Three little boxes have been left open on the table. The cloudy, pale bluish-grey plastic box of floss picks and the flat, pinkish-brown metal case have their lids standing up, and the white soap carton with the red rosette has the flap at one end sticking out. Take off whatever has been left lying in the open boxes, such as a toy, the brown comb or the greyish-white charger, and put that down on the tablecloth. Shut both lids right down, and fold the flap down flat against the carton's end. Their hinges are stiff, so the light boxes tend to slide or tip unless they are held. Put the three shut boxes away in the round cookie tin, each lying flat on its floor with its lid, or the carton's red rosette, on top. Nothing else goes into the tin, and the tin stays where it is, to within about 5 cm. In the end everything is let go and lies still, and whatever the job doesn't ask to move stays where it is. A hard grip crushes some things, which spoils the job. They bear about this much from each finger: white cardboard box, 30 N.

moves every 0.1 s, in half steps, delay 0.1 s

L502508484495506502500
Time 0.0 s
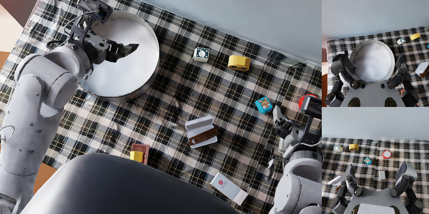C580 R587708283525558578595501469122e544701167 L474704334544560567585496448121e416697226

L504516465490514507500
L506528438484526514494
L507538416478534519494
L508548396475542527488
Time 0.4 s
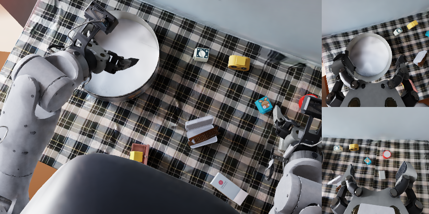C580 R587708283525558578595501469122e544701167 L475709324548569554577496436117e412696226

L512554383474548529488e434482525
L512556379477548532488e429478538
L507558379479550538488
L512556374482552539488
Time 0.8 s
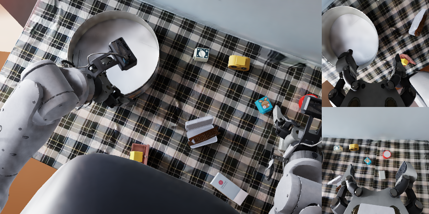C580 R587708283525558578595501469122e544701167 L477720300543587523553497415101e400692234

L508558380488554542488e424418659
L504558386493552543488e469416667
L500554397496550541488
L503546409498544536488
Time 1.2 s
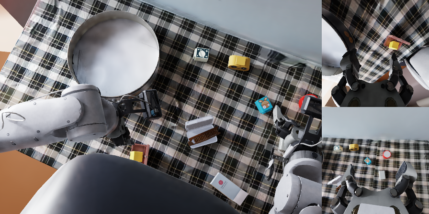C580 R587708283525558578595501469122e544701167 L479731275521598502520498402084e390678261

L504540420501540532488e587442623
L503528442503532523488
L502520464505524515488
L501512482501510508488e537482529
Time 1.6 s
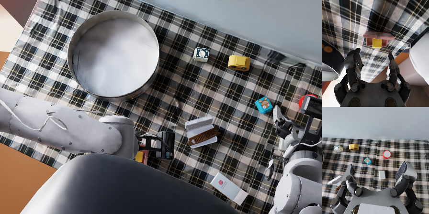C580 R587708283525558578595501469122e544701167 L480738260502600499496499400068e403669281

L501504497502504504488e516486517
L500500504503500501491
L500500500500500500495
hold
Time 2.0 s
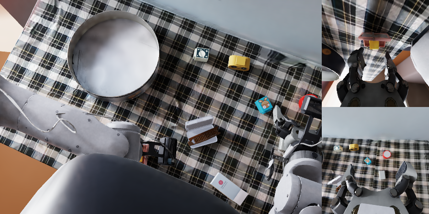C580 R587708283525558578595501469122e544701167 L480739259500600500493500400053e408667284

hold
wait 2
L501516502
L503532501
L500540500501500502494
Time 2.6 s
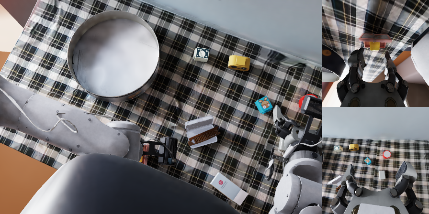C580 R587708283525558578595501469122e544701167 L481741259500600500493500400053e408667284

L501540497501502502494e520488515
L498524496500502500488e516484517
L497506503503502501488
L499502503500500500492
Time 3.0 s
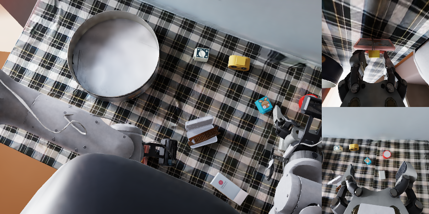C580 R587708283525558578595501469122e544701167 L481747259500600500492500400041e410667285

hold
hold
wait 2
L500500500500500500494
L500498500500500500494
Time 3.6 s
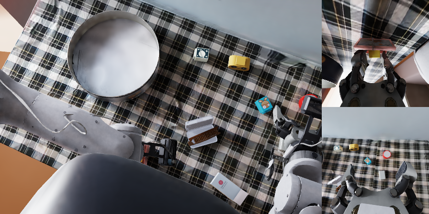C580 R587708283525558578595501469122e544701167 L481747259500600500492500400035e410666286

L500500500500500500488e514482516
L502500499500500500488e516476521
L496476502503502501488
L491454500500500500494
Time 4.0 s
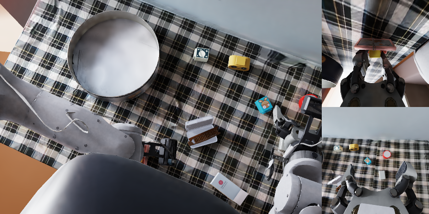C580 R587708283525558578595501469122e544701167 L480747259499600500492500400029e411663288

L495442502499498498494
L493444503500498500494e503444531
L498468501499500498504e510454526
L498490505
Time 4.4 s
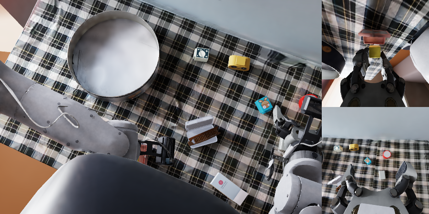C580 R587708283525558578595501469122e544701167 L479737259500600500493500400029e410658291

L495500498
L498500496
hold
hold
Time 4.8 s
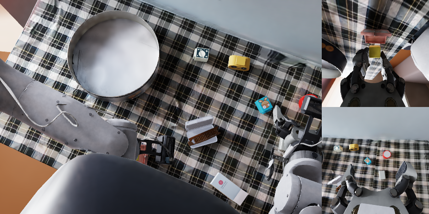C580 R587708283525558578595501469122e544701167 L479736259500600500492500400029e410656292

hold
L485504500499500494500
L473506503500500485500
L443514510498498475500
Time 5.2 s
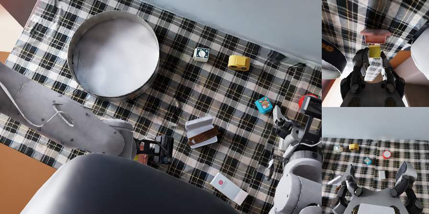C580 R587708283525558578595501469122e544701167 L478736260504600500492500400029e405654290

L427520513495498465500e346442439
L411530516495496465500
L412536515495496465500
L435544507497496479500
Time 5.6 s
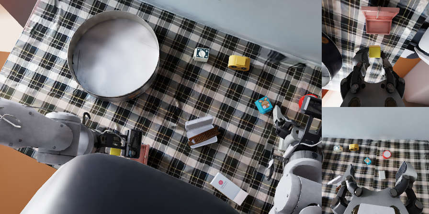C580 R587708283525558578595501469122e544701167 L466741263532595498491501400029e380645280

L457550506499496494500
L484540498
L489532500
L497516499498500501516
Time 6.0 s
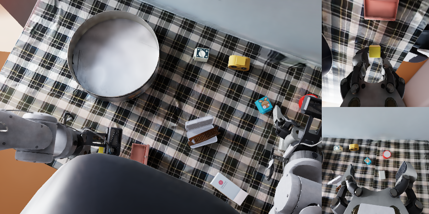C580 R587708283525558578595501469122e544701167 L459749264539592498493501400029e373641274

L498506501498500501516
L497502499500498500511
hold
hold
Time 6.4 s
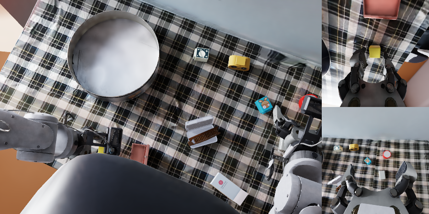C580 R587708283525558578595501469122e544701167 L459750264538592498493500400043e374642274

hold
hold
L505482498500500504500
L512464497501502506500
L549454498503504521516
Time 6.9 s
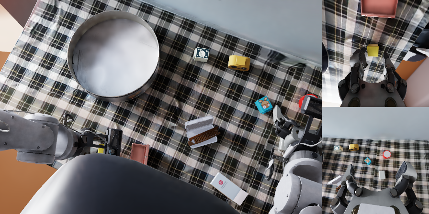C580 R587708283525558578595501469122e544701167 L459748263536593497493499400043e376643276

L572454494505504537516
L613458483506510543527
L622474479506510552520
L620482484508510547524
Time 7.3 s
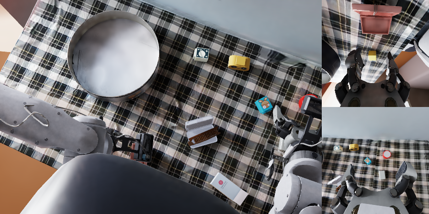C580 R587708283525558578595501469122e544701167 L471741260504600499491499400070e399652288

L606486488507508541515
L574492494507504530514
L551494501507504521508e623452500
L522498505505502511500
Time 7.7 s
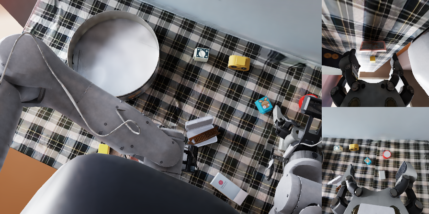C580 R587708283525558578595501469122e544701167 L489739256476597502486499401092e438655293

L511498510
L500500504
hold
hold
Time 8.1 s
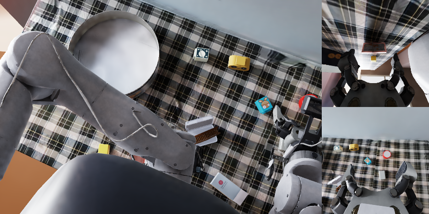C580 R587708283525558578595501469122e544701167 L491738257474596504485500401095e445652293

L503516503
L508534503
L504540500500498500494
L499540498500498500494e524490496
L499524498e522482501
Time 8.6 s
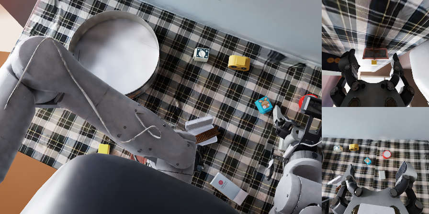C580 R587708283525558578595501469122e544701167 L492745257475597503487500401092e446654292

L499504507
hold
hold
hold
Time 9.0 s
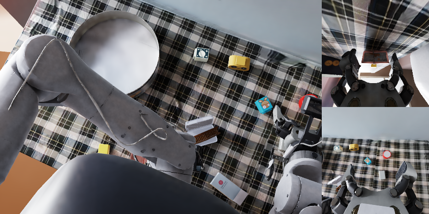C580 R587708283525558578595501469122e544701167 L492746258474597504487501401089e448652292

L500500500501500502494
L500500500501500502494
L500500500500500500488
L500500500500500500488e521466504
L498498501498500486488e493458518
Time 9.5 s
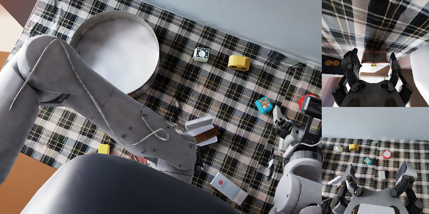C580 R587708283525558578595501469122e544701167 L492746257474597504487500401082e448651292

L495496504499502472494
L488496503492500458494
L487494499490500448494
L482494499491498445504
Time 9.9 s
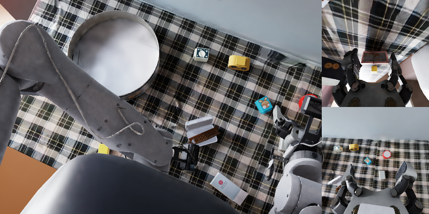C580 R587708283525558578595501469122e544701167 L493746258500600501486501401082e436646296

L480496494489500446500
L479498492488500448500
L478500495488498448500
L478500495487498447500e379508455
